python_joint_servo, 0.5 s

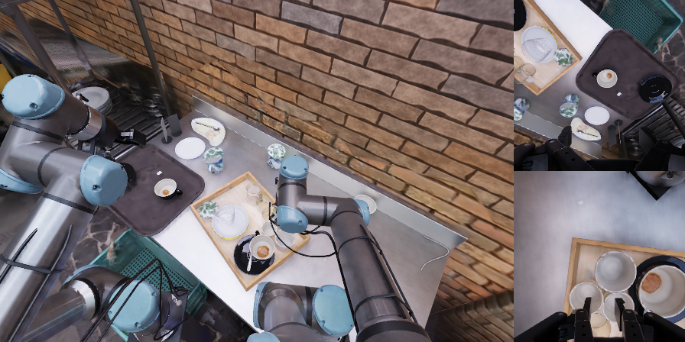R joints 86 -113 139 -117 -89 -49, 300 -147 127, 1 2 -100, -70 71 0, 34. L joints 73 -127 112 -103 -83 -15, 370 317 432, 49 -2 -87, 1 100 -2, 88. Camera -129 -56 958, 62 1 -79, 2 -100 1
right.servo_j([1.494, -1.969, 2.430, -2.046, -1.557, -0.861])
right.gripper.move(0.034)
left.servo_j([1.273, -2.216, 1.952, -1.802, -1.446, -0.268])
left.gripper.move(0.088)

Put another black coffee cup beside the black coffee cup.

right.servo_j([1.813, -1.882, 2.355, -2.046, -1.579, -0.012])
